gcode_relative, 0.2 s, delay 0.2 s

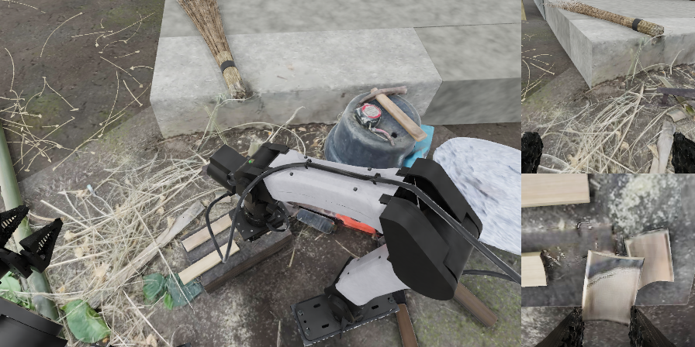R 192 -87 126, 7 1 -100, 20 -98 1, 30. L 287 294 247, 75 -65 -17, -65 -76 6, 81. Camera -100 7 795, 53 -18 -83, -32 -95 0

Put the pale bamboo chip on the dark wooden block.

T1 G91 G1 X-0.5 Y-0.2 Z-5.7 A0.0 B0.0 C0.0 S26.2
T2 G91 G1 X0.0 Y0.0 Z0.0 A0.0 B0.0 C0.0 S81.5
